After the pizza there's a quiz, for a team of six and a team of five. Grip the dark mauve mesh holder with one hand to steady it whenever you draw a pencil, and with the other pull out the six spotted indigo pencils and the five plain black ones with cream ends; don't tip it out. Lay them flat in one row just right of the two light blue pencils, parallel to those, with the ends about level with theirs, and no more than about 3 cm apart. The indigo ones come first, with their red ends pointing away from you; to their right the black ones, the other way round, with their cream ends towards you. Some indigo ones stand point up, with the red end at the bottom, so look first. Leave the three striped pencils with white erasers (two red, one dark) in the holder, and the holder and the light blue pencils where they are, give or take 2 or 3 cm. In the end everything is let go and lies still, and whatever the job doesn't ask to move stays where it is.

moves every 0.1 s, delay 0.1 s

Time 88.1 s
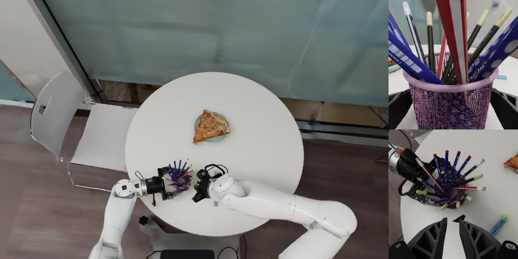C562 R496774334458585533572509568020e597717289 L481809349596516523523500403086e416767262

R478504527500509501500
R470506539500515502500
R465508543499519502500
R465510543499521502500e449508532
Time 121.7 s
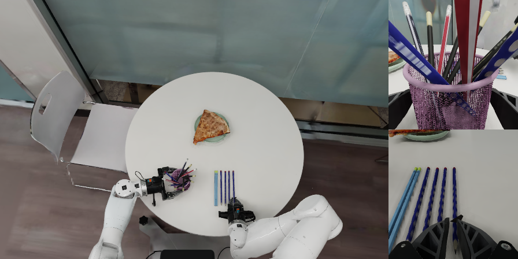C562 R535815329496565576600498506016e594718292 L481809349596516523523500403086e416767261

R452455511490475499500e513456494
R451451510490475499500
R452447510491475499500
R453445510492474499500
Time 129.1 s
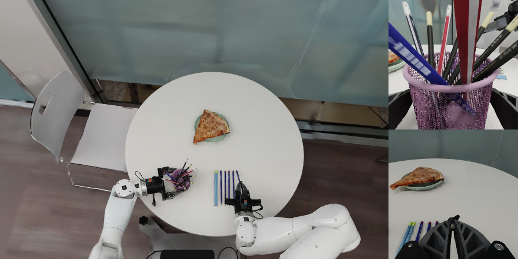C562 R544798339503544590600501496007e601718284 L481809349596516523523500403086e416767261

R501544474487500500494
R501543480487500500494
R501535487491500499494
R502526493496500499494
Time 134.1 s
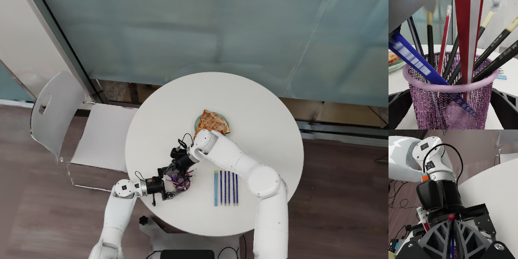C562 R462790350428564472494535594006e554712314 L481809349596516523523500403086e416767261

R500502499500500499495
R500502499500500500495e503504499
R495493502
R489484505
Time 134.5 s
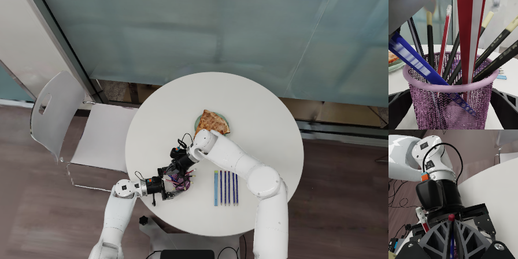C562 R462790350429564472495535594006e552711314 L481809349596516523523500403086e416767261

R481471509
R476463512
R477454512
R481447512
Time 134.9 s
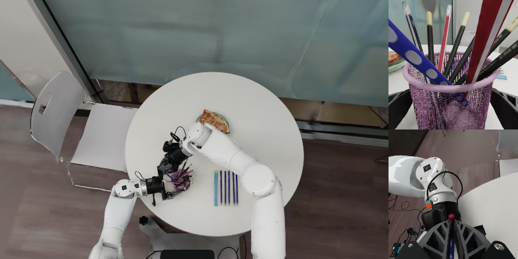C562 R453776353429564471495535593006e550706315 L481809349596516523523500403086e416767261

R494442515500511496495
R505441517499521491495
R511454509500516493495
R509468503501510496495
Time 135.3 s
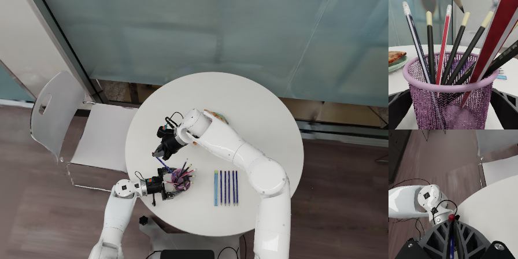C562 R453754360430570486518535592006e553694314 L481809349596516523523500403086e416767261

R506487499499505498495
R501494499
hold
hold
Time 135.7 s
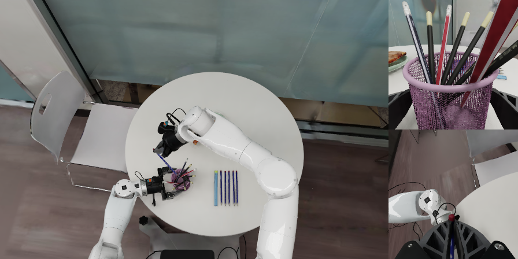C562 R455751360431571489523536591006e559690312 L481809349596516523523500403086e416767261

hold
R508499498500502498495
R516496496500505497495
R534495495500512495495
R548497491499516493495
R554506490499517492495e546484476
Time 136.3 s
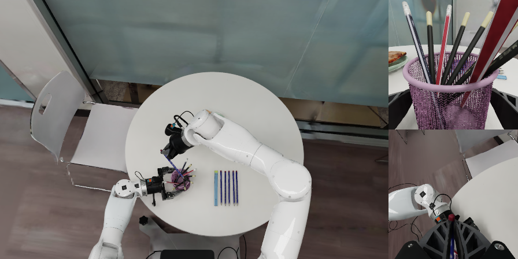C562 R468751358436577499540535585006e569688308 L481809349596516523523500403086e416767261

R553514491499518492495e540485475
R555524493499518491495
R554528495499519491495
R551532496498519491495
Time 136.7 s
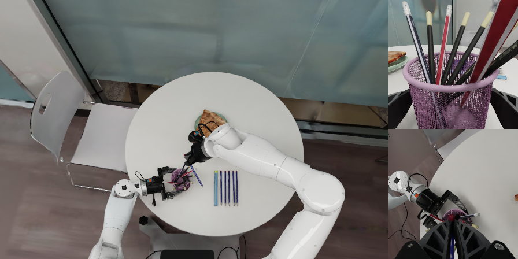C562 R491759356448584515566529569006e585685299 L481809349596516523523500403086e416767261

R550534497498519492495
R549535498499519492495
R549536498498519491495e513503489
R548537498498519491495e510504492
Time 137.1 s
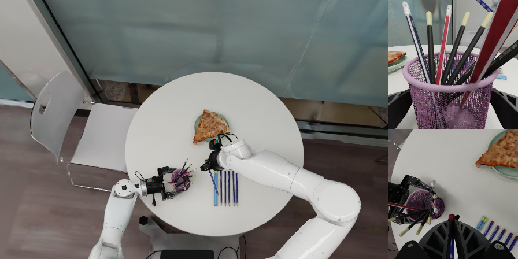C562 R511774355465590525586521546006e593687293 L481809349596516523523500403086e416767261

R549537499499519491495
R548538497498519491495
R548539497497519491495
R548536497498518492495
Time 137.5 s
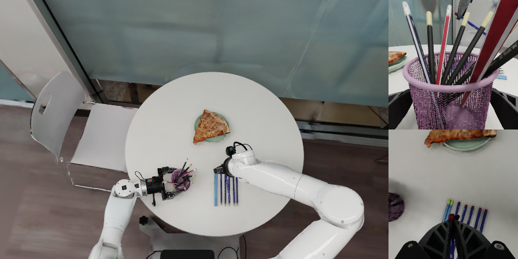C562 R531789355485594531598509519006e596690291 L481809349596516523523500403086e416767261

R548534498498518492495
R540529498498515494495
R533524499499511495495
R520524504499505497495
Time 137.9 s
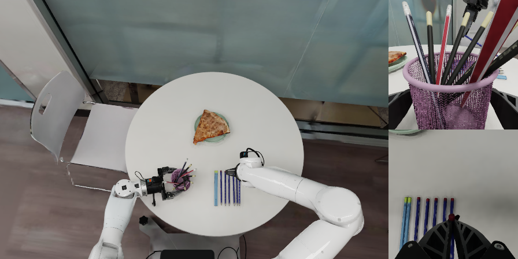C562 R548800355500595531600500498006e596694291 L481809349596516523523500403086e416767261

R510527508
R505530510e492519511
R504534510e491522511
R501530507
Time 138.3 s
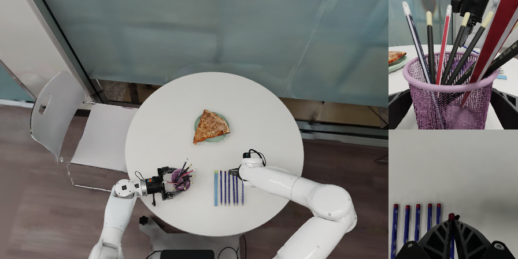C562 R550812359501595530600500497007e594700295 L481809349596516523523500403086e416767261

R501524504
R501516502500501500514
R501512501500501500508
R501506501
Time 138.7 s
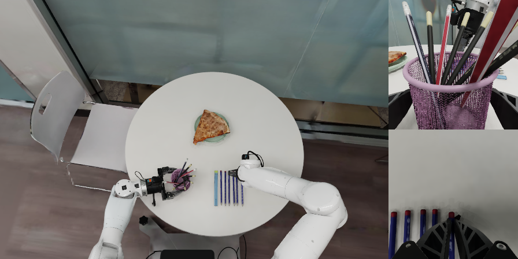C562 R550819360501595530600500496015e591704297 L481809349596516523523500403086e416767261

R501501501
hold
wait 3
R498492500
R495485498501500500500
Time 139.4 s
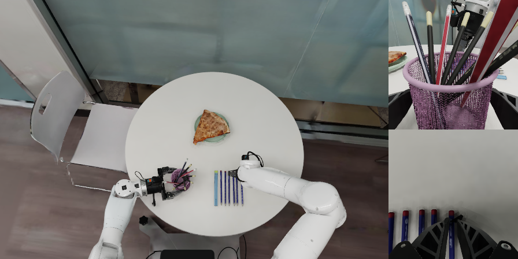C562 R550819360502595530600499496014e591704297 L481809349596516523523500403086e416767261

R478473491502496501505
R463467483502492502505
R453465478501489503500
R452466475501489503500
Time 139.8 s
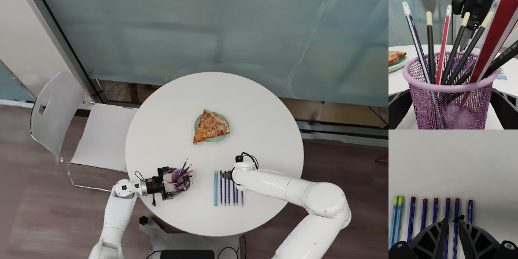C562 R537807353497595532600501506018e592699296 L481809349596516523523500403086e416767261

R452465474502487503500
R451465474502486504500
R453464475502485504500e498490500
R454462476502484503500e496490501
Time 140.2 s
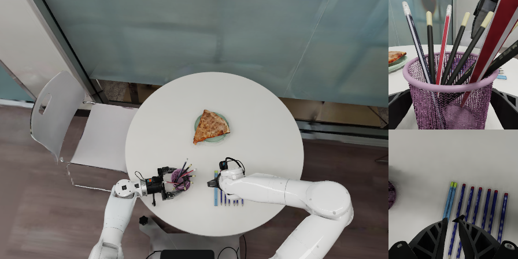C562 R518793343486594532597506525018e591693296 L481809349596516523523500403086e416767261

R455463478502484503500
R455464480502485504500
R467475487502489503500
R477485493502492502500
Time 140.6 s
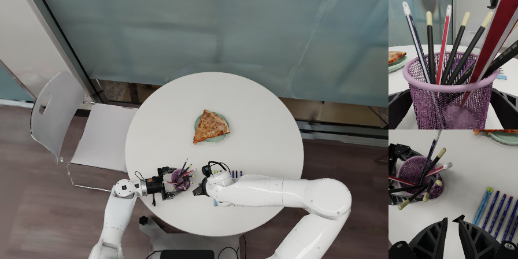C562 R501780335476592531589509544018e589689297 L481809349596516523523500403086e416767261

R489494497501496500500
R496498499
hold
hold
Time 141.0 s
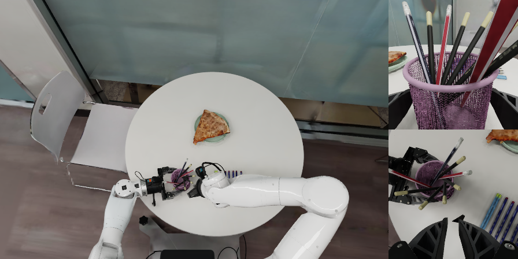C562 R498779334474592531588509547018e586689299 L481809349596516523523500403086e416767261

hold
R496502502500500501500
R492504504
R487511508500500504500
R484516511500500506500
R489520509499500503500
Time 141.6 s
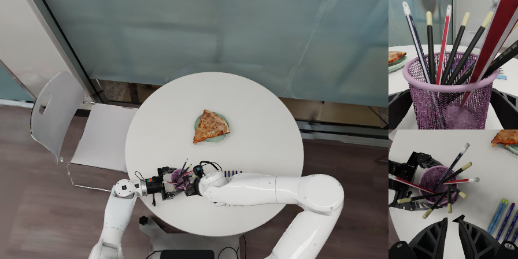C562 R493782337469590531587513548018e584691301 L481809349596516523523500403086e416767261

R493521507
R494519506
R495516505
R497512504
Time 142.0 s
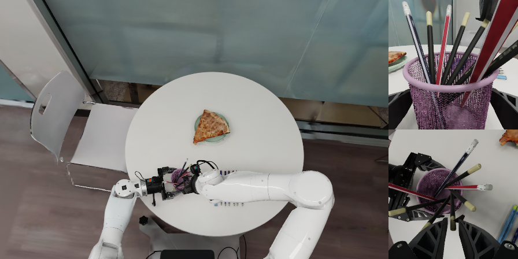C562 R490789340469590531587514548018e580695304 L481809349596516523523500403086e416767261

R498509503
R499506501500501500482
R500503500500501500482
R501502499499500500494
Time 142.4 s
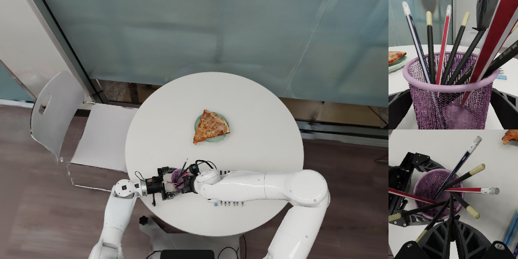C562 R489791341469590531587514547006e579696305 L481809349596516523523500403086e416767261

R501502499499500500495
R501502499500500500495
R501501499500500500495
R505493494
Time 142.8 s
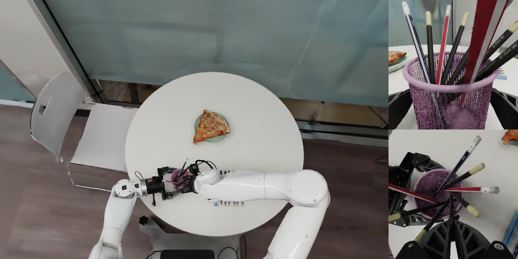C562 R489791341469590531587514547006e580695305 L481809349596516523523500403086e416767261

R509484490
R513472485
R516465482
R518455484
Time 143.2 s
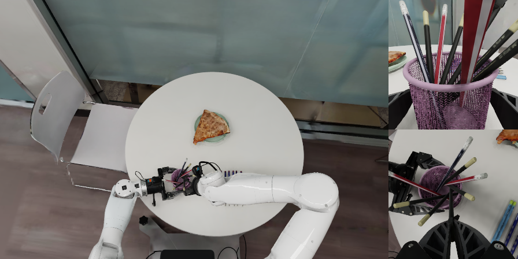C562 R495781335469590530587514547006e586691299 L481809349596516523523500403086e416767261

R518448488
R513441500505504501495
R509438507509507500495e513483480
R503453509509506500495e506488488
